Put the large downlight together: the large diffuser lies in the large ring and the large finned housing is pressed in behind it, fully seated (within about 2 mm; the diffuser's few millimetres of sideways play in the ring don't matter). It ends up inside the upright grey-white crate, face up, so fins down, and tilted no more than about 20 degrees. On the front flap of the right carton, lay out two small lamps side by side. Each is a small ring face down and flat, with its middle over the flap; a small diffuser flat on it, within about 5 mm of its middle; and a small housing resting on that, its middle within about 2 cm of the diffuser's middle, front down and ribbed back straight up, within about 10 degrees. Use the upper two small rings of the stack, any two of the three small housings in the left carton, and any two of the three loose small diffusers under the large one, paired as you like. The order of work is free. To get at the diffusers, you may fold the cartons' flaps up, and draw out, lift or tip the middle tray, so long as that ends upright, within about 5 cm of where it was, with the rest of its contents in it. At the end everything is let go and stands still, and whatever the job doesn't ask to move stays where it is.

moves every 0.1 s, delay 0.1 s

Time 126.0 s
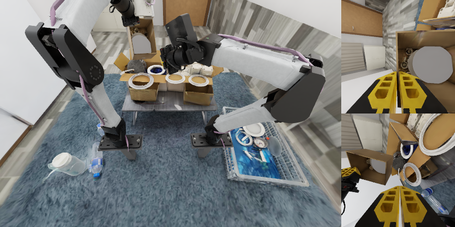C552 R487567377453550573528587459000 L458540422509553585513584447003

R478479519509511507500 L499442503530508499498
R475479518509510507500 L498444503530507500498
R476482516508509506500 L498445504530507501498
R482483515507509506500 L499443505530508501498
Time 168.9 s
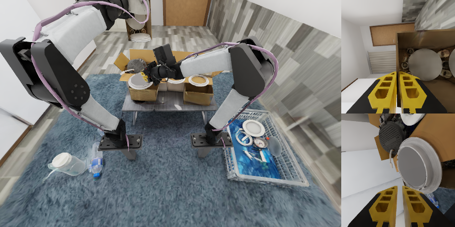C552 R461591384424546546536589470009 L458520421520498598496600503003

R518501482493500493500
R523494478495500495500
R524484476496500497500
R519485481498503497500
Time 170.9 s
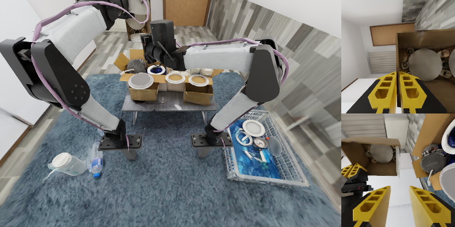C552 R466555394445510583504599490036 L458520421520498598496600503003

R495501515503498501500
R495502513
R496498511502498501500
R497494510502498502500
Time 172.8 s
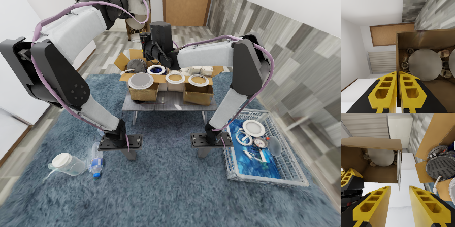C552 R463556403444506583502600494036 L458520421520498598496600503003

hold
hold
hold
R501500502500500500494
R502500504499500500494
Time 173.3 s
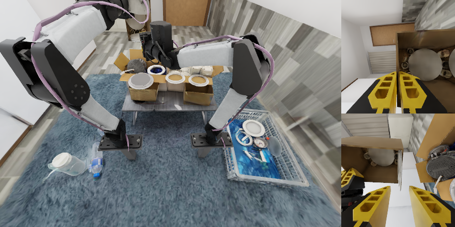C552 R463556403443506582502600494035 L458520421520498598496600503003

R503501505499500500494
R503502506
R502504505
R501505504
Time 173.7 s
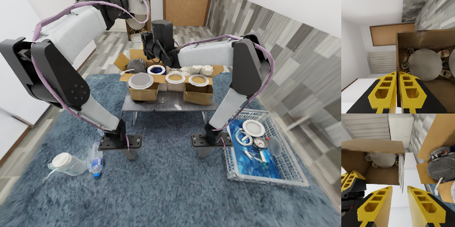C552 R464555404444505583501600495029 L458520421520498598496600503003

R500504502
R499504501
R499503500
R499503500
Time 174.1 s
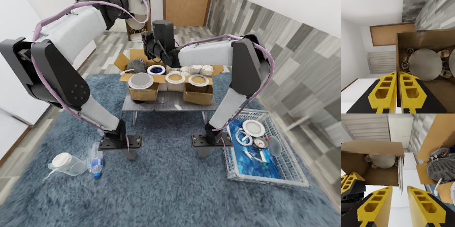C552 R465556405444506582502600494029 L458520421520498598496600503003

R500503501
R500503501
R500503501
R499503500
R499503500
R499503500
R499503500
R499503500
R499503500
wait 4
R500501500500500500494
R500501500500500500494
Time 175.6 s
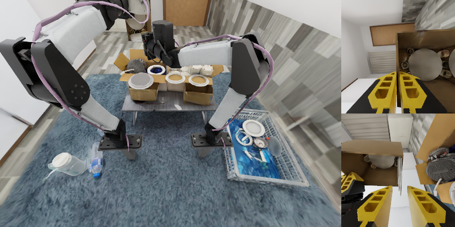C552 R465556405443506582502600494028 L458520421520498598496600503003

R500501500500500500488
R500501500500500500488
R500501500500500500490
R500501500500500500493
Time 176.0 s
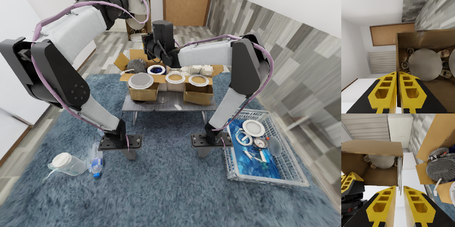C552 R465556405443506582502600494012 L458520421520498598496600503003

R500501500500500500494
R500501500500500500495
hold
hold
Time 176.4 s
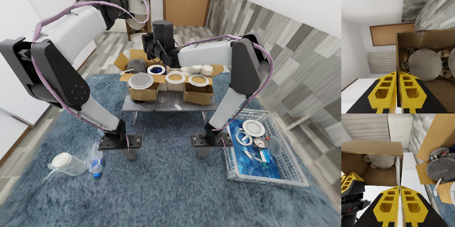C552 R464556405443506582502600494002 L458520421520498598496600503003

hold
R500501499500500499504
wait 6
R501499500498499499500
R501498500496498498500
R501494501490497497500
R501491500486495496500
R502489500483494495500
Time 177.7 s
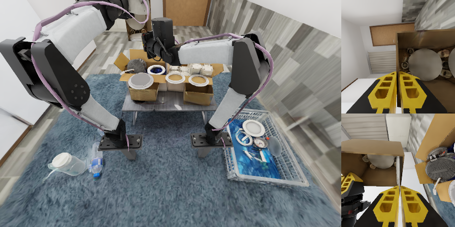C552 R464555405443511581504599490002 L458520421520498598496600503003

R502491500482494496500
R503498495484495496500
R503506490486496496500
R506509480490497497500
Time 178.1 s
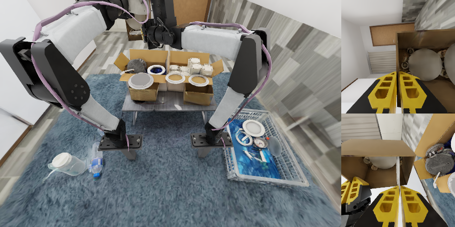C552 R465549406439523576508597478002 L458520421520498598496600503003

R509503474494499499500
R513496468497500501500
R515496463 L500498499
R517496462 L500498499
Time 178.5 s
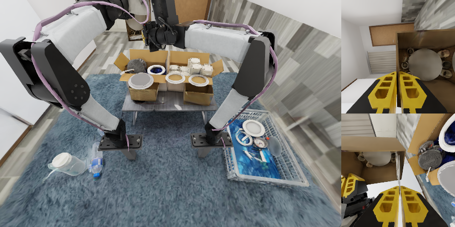C552 R467551399438529573511595472002 L458520421520499598496600502003

R518496463 L500498499
R526498464499504500500 L500498499
R532500466499506500500
R528500479499506500500
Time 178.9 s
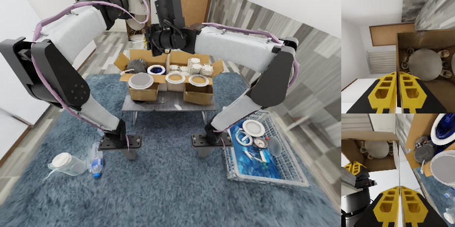C552 R471550386437529572512595472002 L458520421520499598496600502003

R533503488499508500500
R538508493499509500500
R546514493498510499500
R551512493498511499500
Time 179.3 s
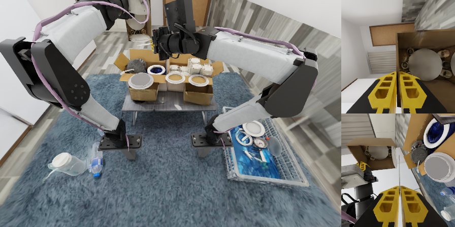C552 R480551380440530574511595471002 L458520421520499598496600502003

R552508496499512499500
R551511496499512499500
R538512497498510499500
R538513497498509498500
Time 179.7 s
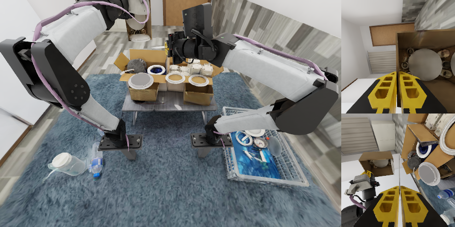C552 R495553378447530579509595470002 L458520421520499598496600502003

R540513497498509498500
R547515496497510498500
R536512494498507499500
R534512492498505498500
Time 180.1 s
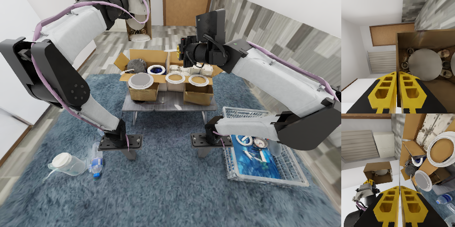C552 R508556378456531584506595468002 L458520421520499598496600502003

R535516492498505497500
R542518493497506497500
R531515493497504498500
R529514492498503498500
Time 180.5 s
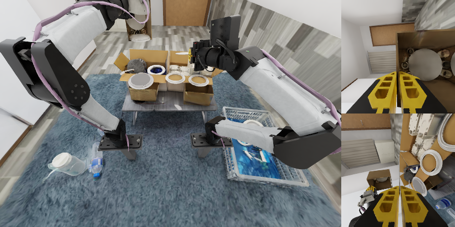C552 R521558376465532588504594467002 L458520421520499598496600502003

R530514492498503498500
R537519492497504497500
R526514492498502498500
R518520498500498499500
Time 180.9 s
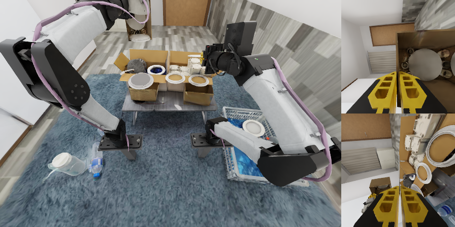C552 R534561375475533591501594466002 L458520421520499598496600502003

R513527504501496499500
R516527508502498500500
R508522512506497500500
R499515514510494500500
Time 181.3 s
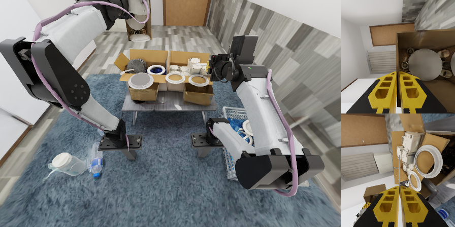C552 R542572377479538590500592461002 L458520421520499598496600502003

R497513514511494500500
R499509512511496500500
R499504509511498500500
R498501506510498500500
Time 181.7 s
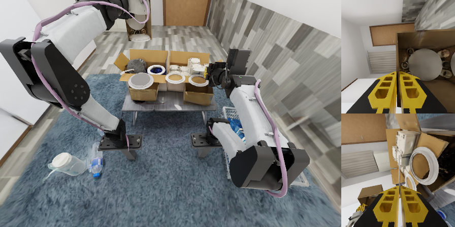C552 R542581380475536590501593463002 L458520421520499598496600502003

R499500504508498500500
R499499503507499500500
R499500502506499499500
R499499501505499499500
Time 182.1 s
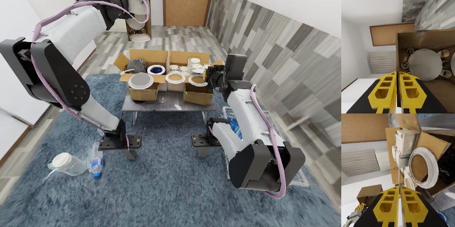C552 R542584381474533591501594467002 L458520420520498598496600503003

R500499501505500499500
R500500501505500500500
R500501501504500500500
R500501501504500500500
